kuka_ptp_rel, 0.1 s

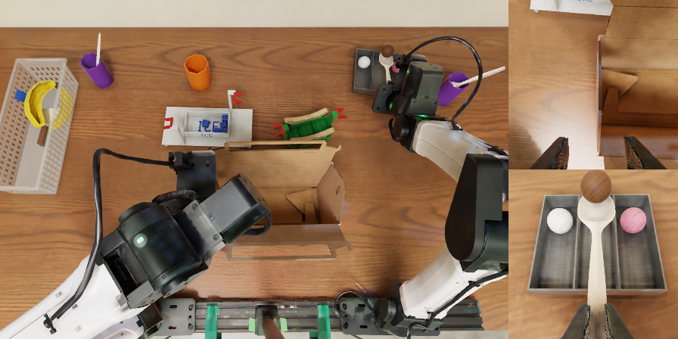R joints -4 110 63 9 2 3, 510 -301 89, 77 -11 -63, -14 -99 -1, 10. L joints -55 67 73 -78 -24 -53, 188 111 245, 49 4 -87, 6 -100 -1, 35. Camera 61 33 788, 33 -1 -94, 0 -100 1

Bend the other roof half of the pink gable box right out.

R: PTP_REL {A1 0.00, A2 0.00, A3 0.00, A4 0.00, A5 0.08, A6 -0.08}
R: GRIP(0.0)
L: PTP_REL {A1 0.15, A2 -0.04, A3 -0.53, A4 0.46, A5 0.19, A6 0.22}
L: GRIP(35.6)
